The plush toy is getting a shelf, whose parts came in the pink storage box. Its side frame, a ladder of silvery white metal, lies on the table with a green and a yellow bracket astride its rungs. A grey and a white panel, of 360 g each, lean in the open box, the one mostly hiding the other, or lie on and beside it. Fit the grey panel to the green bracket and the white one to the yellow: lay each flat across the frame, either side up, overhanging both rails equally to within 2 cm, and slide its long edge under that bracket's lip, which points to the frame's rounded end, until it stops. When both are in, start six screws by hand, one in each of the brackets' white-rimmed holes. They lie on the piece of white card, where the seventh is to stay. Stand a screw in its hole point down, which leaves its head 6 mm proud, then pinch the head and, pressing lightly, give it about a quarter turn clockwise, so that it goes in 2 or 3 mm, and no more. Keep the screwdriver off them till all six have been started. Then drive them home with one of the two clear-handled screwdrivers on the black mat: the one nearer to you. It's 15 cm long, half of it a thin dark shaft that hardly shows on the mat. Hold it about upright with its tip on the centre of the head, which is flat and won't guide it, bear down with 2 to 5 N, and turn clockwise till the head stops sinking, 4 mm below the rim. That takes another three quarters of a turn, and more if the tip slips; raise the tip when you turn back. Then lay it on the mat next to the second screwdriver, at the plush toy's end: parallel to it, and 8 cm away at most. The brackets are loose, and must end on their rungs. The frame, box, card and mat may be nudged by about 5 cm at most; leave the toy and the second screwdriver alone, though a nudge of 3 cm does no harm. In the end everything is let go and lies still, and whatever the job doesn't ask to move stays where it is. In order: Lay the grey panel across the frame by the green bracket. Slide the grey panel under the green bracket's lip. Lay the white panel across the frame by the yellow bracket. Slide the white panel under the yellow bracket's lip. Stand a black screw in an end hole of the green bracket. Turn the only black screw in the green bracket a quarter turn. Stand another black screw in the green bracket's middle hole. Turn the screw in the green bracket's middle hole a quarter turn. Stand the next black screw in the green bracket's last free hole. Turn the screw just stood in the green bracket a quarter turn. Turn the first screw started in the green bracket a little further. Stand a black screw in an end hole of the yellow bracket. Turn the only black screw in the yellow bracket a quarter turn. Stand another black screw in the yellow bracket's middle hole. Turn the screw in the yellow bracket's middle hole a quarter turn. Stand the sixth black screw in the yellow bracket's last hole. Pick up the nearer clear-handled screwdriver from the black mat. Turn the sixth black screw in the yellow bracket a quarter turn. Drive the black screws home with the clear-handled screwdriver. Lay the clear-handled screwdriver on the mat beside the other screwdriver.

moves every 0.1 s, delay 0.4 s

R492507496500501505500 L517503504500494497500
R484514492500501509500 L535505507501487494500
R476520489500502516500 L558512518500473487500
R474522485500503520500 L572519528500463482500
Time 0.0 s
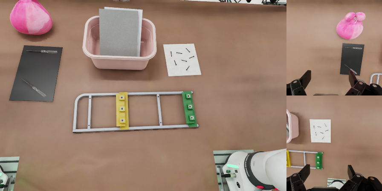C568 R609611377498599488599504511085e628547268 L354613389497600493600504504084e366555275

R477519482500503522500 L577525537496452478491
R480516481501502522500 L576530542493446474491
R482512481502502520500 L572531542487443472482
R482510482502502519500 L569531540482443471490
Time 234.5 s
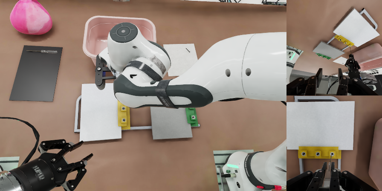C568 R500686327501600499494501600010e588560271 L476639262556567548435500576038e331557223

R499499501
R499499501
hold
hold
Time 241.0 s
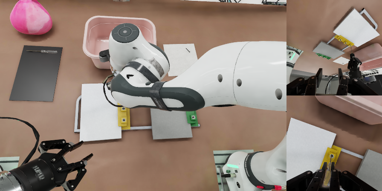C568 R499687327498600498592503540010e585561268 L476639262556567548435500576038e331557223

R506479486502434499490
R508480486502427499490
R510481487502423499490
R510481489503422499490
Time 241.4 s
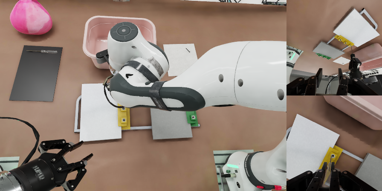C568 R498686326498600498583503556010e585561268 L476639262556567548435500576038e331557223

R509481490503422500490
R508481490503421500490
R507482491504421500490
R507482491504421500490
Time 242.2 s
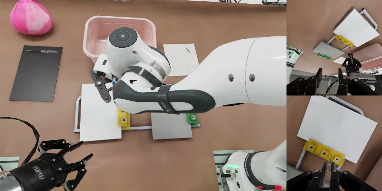C568 R498685321500600497443502582010e589559270 L476639262556567548435500576038e331557223

R507483492504437500490
R507483493504446500490
R507483493504453500490
R507483494504465500490
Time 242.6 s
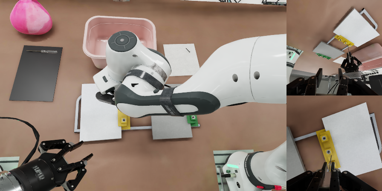C568 R497685317500600498400500506010e591558271 L476639262556567548435500576038e331557223

R507484494505475499490
R508486497505485499490
R508487499505492499490
R508488501504496499490
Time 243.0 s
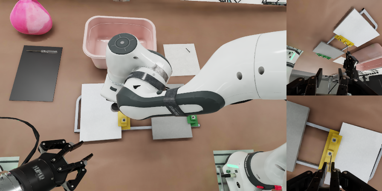C568 R497685315499600497408498461010e592558273 L476639262556567548435500576038e331557223

R507488502504498499490
R507488502504498499490
R507488502504498499490
R507488502504498499490
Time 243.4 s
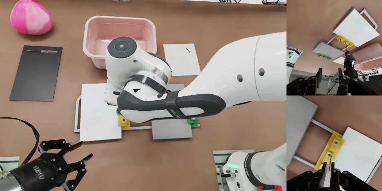C568 R497686313499600497415498447010e592558273 L476639262556567548435500576038e331557223

R507488502504498499490
R507488502504498499490
R507488502503499500490
R505489501
R504491501
R502495500
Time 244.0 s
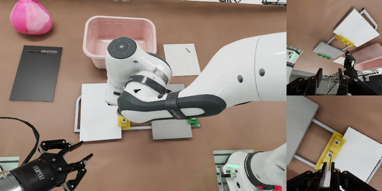C568 R498686314500600499416499446010e593557273 L476639262556567548435500576038e331557223

hold
R499502499
R499503499
R498503500
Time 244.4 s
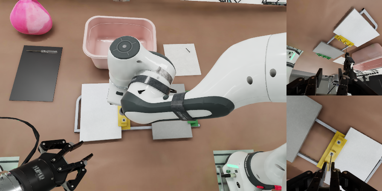C568 R499683314499600501417500445010e595556272 L476639262556567548435500576038e331557223

R498502501
R498502501
R498502501
R498502501
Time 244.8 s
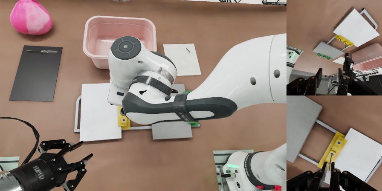C568 R500682314499600501416500445010e596556271 L476639262556567548435500576038e331557223

R498502501
R498502501
R498502501
R497501501
R497500501
R497499501
R497499501
hold
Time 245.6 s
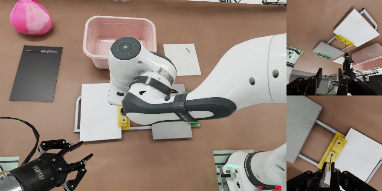C568 R500683313500600501416500446010e595556271 L476639262556567548435500576038e331557223

hold
hold
R500503500
R500505500
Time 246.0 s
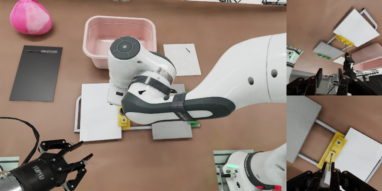C568 R499683314499600501416500446010e595556272 L476639262556567548435500576038e331557223

R500506500
R499506500
R499504500
R499502500
hold
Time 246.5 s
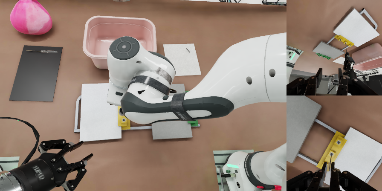C568 R499684314500600500416500446010e595556272 L476639262556567548435500576038e331557223

hold
hold
hold
hold
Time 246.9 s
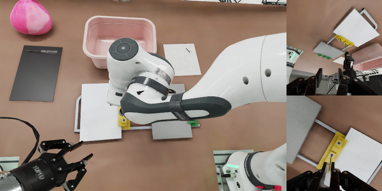C568 R499685314500600500416500446010e594557272 L476639262556567548435500576038e331557223

hold
hold
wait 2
R501501499
R502502499
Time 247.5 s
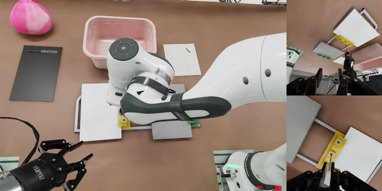C568 R499685314500600500416500446010e594557272 L476639262556567548435500576038e331557223

R502503499
R503504499
R503504499
R503504499
R504505499
R504505499
R504505499
R505505498500500499490
R505505498
R505505498
R505505499
R505504499
R505504499
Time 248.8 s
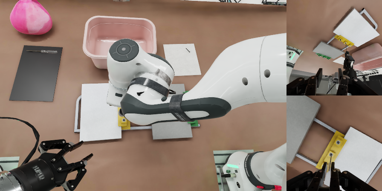C568 R499685314499600501416500446010e594557272 L476639262556567548435500576038e331557223

R505504499
R505504499
R505504499
R505504499
R505504499
R505504499
R505504499
R505504499
R505504499499508499490
R506505499499517499490
R506505499499533499490
R505505498499545499490
R505505498498558499490
R505505498498567499490
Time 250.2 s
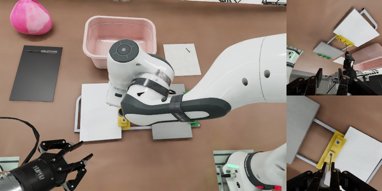C568 R499685314499600501414500449010e594557272 L476639262556567548435500576038e331557223

R505505497497572500490
R505505497497575500490
R505506497497576501490
R504506496497576501490
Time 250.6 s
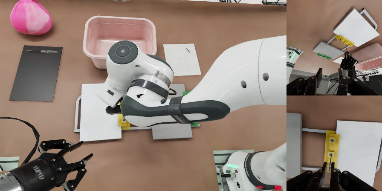C568 R499686314500600502400500495010e593557271 L476639262556567548435500576038e331557223

R503506496497577501490
R503506496496577501490
R502506495496577501490
R501506496497576501490
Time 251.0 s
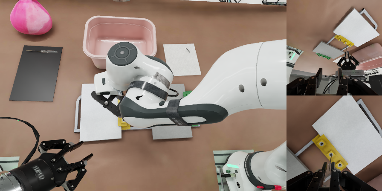C568 R500686314501600502425500567010e592557269 L476639262556567548435500576038e331557223

R500505496497565501490
R500505497497554501490e497502501
R499505497497534501490e498502503
R499505498497518501490
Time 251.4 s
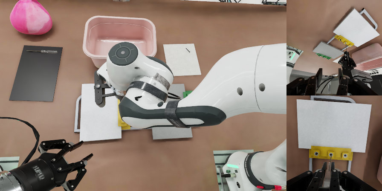C568 R501686314501600501497499600010e591557267 L476639262556567548435500576038e331557223

R499505498497508501490
R499505499497504501490
R499505499497502501490
R499505499497502501490
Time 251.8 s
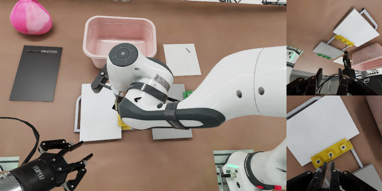C568 R501686313501600501547499588010e591557266 L476639262556567548435500576038e331557223

R499505498497502501490
R499504498497502501490
R499505498497501501490
R499504498497501501490
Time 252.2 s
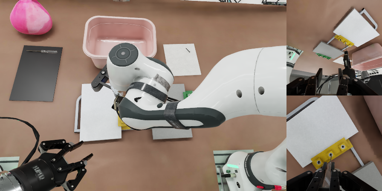C568 R501686313501600501550499586010e591557266 L476639262556567548435500576038e331557223

R499504498497501501490
R499504498497501501490
R499505498497501501490
R498505498497509501490
R497505497497517501490
R496505496497533501490
R495504496497546501490
R494504496497558501490
R494505496497566502490
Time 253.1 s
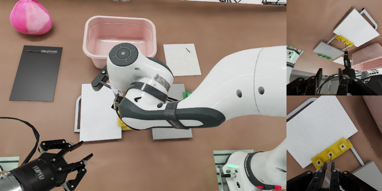C568 R501687313501600501554499584010e591557266 L476639262556567548435500576038e331557223

R494505496497570502490
R494505497497572501490
R494505497497572501490
R495506498497572501490
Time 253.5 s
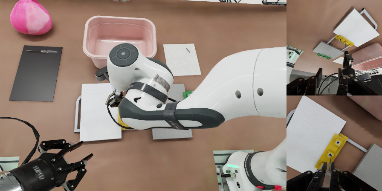C568 R501687313501600501587499549010e591557266 L476639262556567548435500576038e331557223

R495506498497572501490
R495506498497573501490
R495506498497573501490
R496506498497573500490
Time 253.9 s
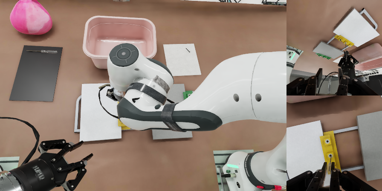C568 R500687312499600501594501467010e590557264 L476639262556567548435500576038e331557223

R496506498497562500490
R497506498497552500490e493504498
R497506498497533500490e494504501
R498505498497518500490
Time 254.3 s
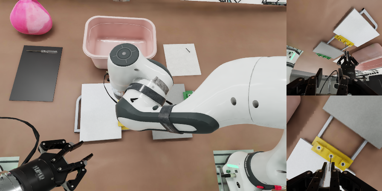C568 R500687313499600502545502411010e589557262 L476639262556567548435500576038e331557223

R498505498497508500490
R498505498497504500490
R498505498497502500490
R498505498497502500490
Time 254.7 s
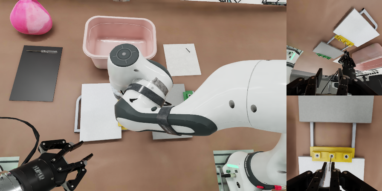C568 R499687313499600502506503400010e588557260 L476639262556567548435500576038e331557223

R498505497
R498505497
R498505497
R498505497
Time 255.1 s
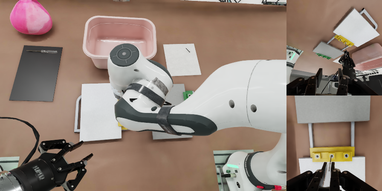C568 R499687313499600502502502400010e588557261 L476639262556567548435500576038e331557223

R498505497
R498505497
R498505497
R499496498
R499486499499499500490
R500482500
R501478500
R501476500
R500474500
R500475501499483500490
R499477501500466500490
